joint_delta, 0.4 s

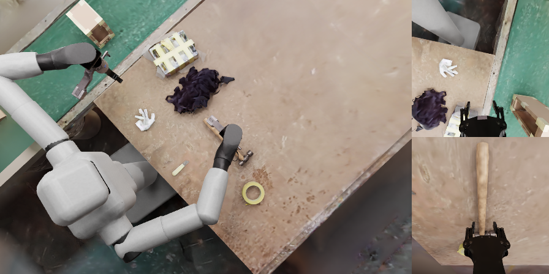R joints 90 14 -124 -55 28 28 62, 528 -174 64, 2 -14 -99, 99 11 0, 56. L joints -25 103 34 -118 7 -47 -71, 271 397 197, 0 0 -100, -33 94 0, 69. Camera 399 -128 1449, 4 4 -100, 80 -60 0

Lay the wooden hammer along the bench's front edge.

R467492496531497481485499 L500500500500500500500501
